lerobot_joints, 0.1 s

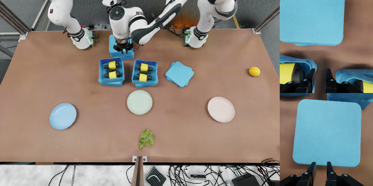R joints 84 -23 14 -158 -13 135 97, -3 -153 201, 25 1 -97, 16 -99 3, 24. L joints -40 32 -32 -92 7 118 101, 241 -103 207, -20 -3 -98, -13 99 -1, 24. Camera 823 19 936, -33 -1 -94, 0 100 -1
{"right_j1.pos": 83.9, "right_j2.pos": -23.1, "right_j3.pos": 13.5, "right_j4.pos": -157.8, "right_j5.pos": -13.0, "right_j6.pos": 134.5, "right_j7.pos": 97.4, "right_grip.pos": 27, "left_j1.pos": -39.8, "left_j2.pos": 31.6, "left_j3.pos": -32.1, "left_j4.pos": -91.9, "left_j5.pos": 6.7, "left_j6.pos": 117.9, "left_j7.pos": 101.4, "left_grip.pos": 27}

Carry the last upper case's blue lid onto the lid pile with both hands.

{"right_j1.pos": 85.9, "right_j2.pos": -25.1, "right_j3.pos": 14.7, "right_j4.pos": -158.6, "right_j5.pos": -9.1, "right_j6.pos": 134.3, "right_j7.pos": 100.6, "right_grip.pos": 27, "left_j1.pos": -42.8, "left_j2.pos": 36.1, "left_j3.pos": -31.9, "left_j4.pos": -86.1, "left_j5.pos": 7.8, "left_j6.pos": 115.9, "left_j7.pos": 100.9, "left_grip.pos": 26}
